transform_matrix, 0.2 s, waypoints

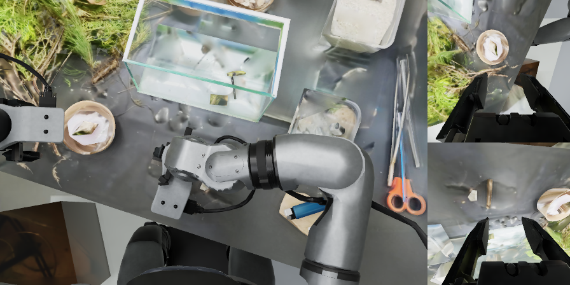R 227 34 100, 9 13 -99, 27 95 15, 54. L 257 251 158, 4 -23 -97, -100 -2 -4, 55. Camera 146 5 850, 15 -4 -99, 1 -100 5
right matrix: -0.960 0.265 0.094 0.227 0.276 0.953 0.128 0.034 -0.055 0.149 -0.987 0.100; gripper: 0.054
left matrix: 0.015 -0.999 0.044 0.257 -0.974 -0.025 -0.226 0.251 0.227 -0.039 -0.973 0.158; gripper: 0.055

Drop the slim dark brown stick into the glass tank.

right matrix: -0.929 0.368 0.026 0.205 0.369 0.930 0.008 0.021 -0.021 0.017 -1.000 0.068; gripper: 0.055
left matrix: 0.017 -0.999 0.045 0.257 -0.974 -0.027 -0.225 0.251 0.226 -0.040 -0.973 0.158
